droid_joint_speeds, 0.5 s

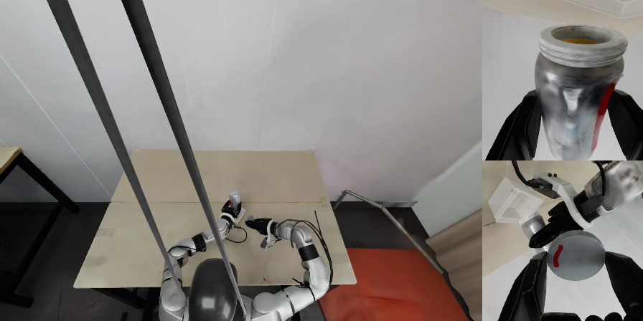R joints -64 -77 37 5 -58 -60 -6, 325 -98 195, 41 76 -51, -44 65 62, 49. L joints -74 26 -76 25 90 10 -34, 459 -24 119, 93 -30 -22, 26 94 -21, 51. Camera -79 -41 1030, 67 0 -75, 4 -100 3

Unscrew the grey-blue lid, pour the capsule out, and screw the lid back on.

[0.01, 0.00, 0.00, -0.01, 0.02, 0.01, 0.01, 0.91, 0.00, 0.00, 0.00, 0.00, 0.00, 0.00, -0.01, 0.87]
